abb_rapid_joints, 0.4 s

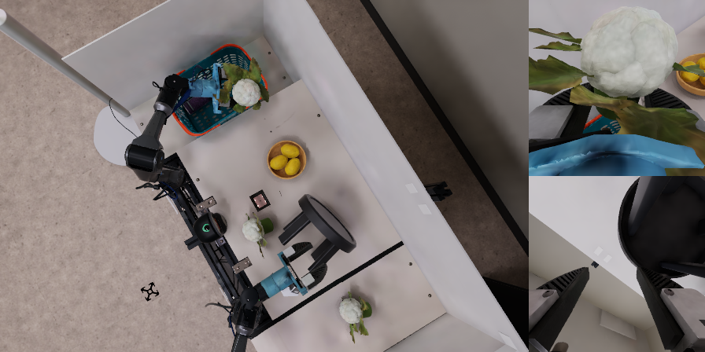R joints 44 48 -23 72 -47 74, 301 -219 428, 100 1 -3, -3 73 -68, 80. L joints 45 86 -61 -71 63 -60, 382 388 378, 83 -36 -43, -51 -81 -30, 58. Camera 226 -17 1597, 6 9 -99, 86 -51 0
T_ROB_R: MoveAbsJ [43.6,47.7,-22.6,72.0,-47.2,74.3], vmax, fine, tool0;
T_ROB_R: g_MoveTo 79.7;
T_ROB_L: MoveAbsJ [45.0,85.7,-61.2,-70.8,63.2,-60.2], vmax, fine, tool0;
T_ROB_L: g_MoveTo 58.1;

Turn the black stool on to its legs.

T_ROB_R: MoveAbsJ [21.3,53.9,-38.2,52.9,-10.3,74.4], vmax, fine, tool0;
T_ROB_R: g_MoveTo 80.0;
T_ROB_L: g_MoveTo 17.5;
